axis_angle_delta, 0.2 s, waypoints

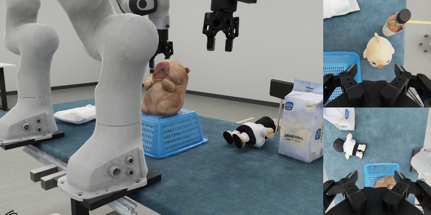R 334 -306 321, -4 3 -100, -100 1 4, 82. L 487 107 241, 10 9 -99, 99 0 10, 84. Camera -433 -838 342, 69 70 -21, 71 -70 0

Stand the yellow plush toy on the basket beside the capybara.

right position: 0.1 -0.2 -0.1; rotation: -0.23 -0.80 0.56 2.7
left position: 0.7 0.8 -0.8; rotation: -0.50 -0.85 -0.15 1.4
